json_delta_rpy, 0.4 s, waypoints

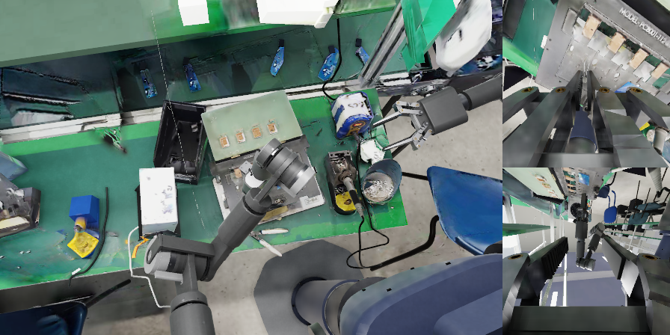R 368 -174 296, 1 100 -10, -99 0 -11, 52. L 393 131 137, 2 6 -100, 39 -92 -5, 7. Camera 183 230 1226, 24 -10 -97, -38 -92 0

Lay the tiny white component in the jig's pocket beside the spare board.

{"right": {"position": {"x": 0.2, "y": 0.0, "z": 0.2}, "rotation": {"roll": 0.0, "pitch": 0.1, "yaw": -0.1}, "grip": 0.72}, "left": {"position": {"x": 1.2, "y": -5.2, "z": -2.7}, "rotation": {"roll": 0.0, "pitch": 0.1, "yaw": -0.1}, "grip": 0.02}}
